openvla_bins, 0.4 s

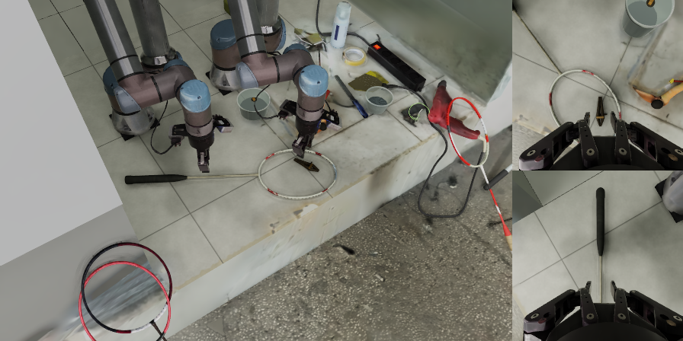R -157 -22 1409, 1 58 81, -5 -81 58, 44. L 155 -68 1441, 1 58 81, 54 -69 49, 45. Camera 1223, 0 -58 -82

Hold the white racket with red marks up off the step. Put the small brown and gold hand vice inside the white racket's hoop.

128 128 128 127 128 128 127 128 128 128 128 128 128 133
